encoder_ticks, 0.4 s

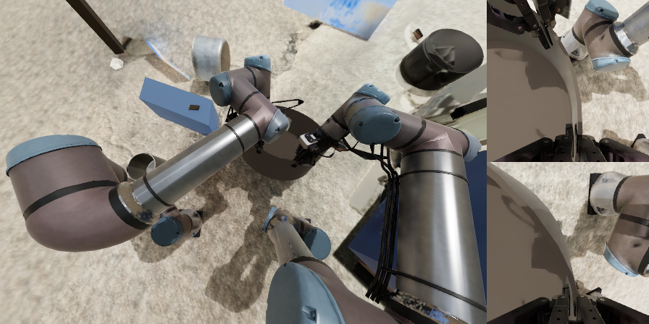R joints 68 -100 108 -63 -76 -108, 304 -209 275, -43 44 -79, -88 2 48, 6. L joints 43 -75 83 -77 -119 -100, 352 -66 280, -56 -10 -82, -73 53 43, 4. Camera 152 -31 837, 25 5 -97, 6 -100 -4
2823,912,3278,1334,1184,815,6,2540,1194,2992,1170,696,906,4

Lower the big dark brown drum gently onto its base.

2822,863,3339,1283,1183,815,0,2526,1152,3069,1092,708,886,0
